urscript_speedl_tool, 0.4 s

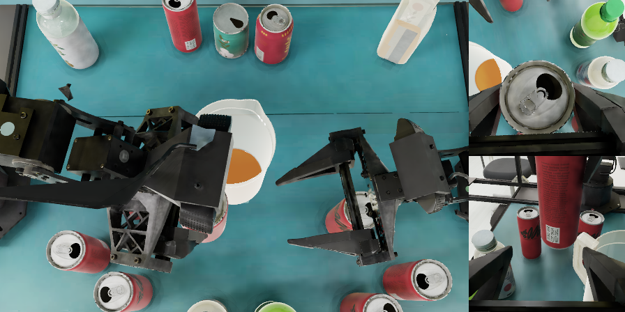R 61 537 92, -97 20 -16, -17 -1 99, 64. L -35 495 89, 53 84 -10, -17 -1 -98, 54. Camera 807, -1 96 28, 100 1 0

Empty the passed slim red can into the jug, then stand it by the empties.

speedl(in_tool([0.000, 0.000, 0.000, 0.00, 0.00, 0.00]), a=5) # right
rq_move(0) # right
speedl(in_tool([0.027, -0.002, 0.045, 0.01, 0.00, -0.01]), a=5) # left
rq_move(86) # left
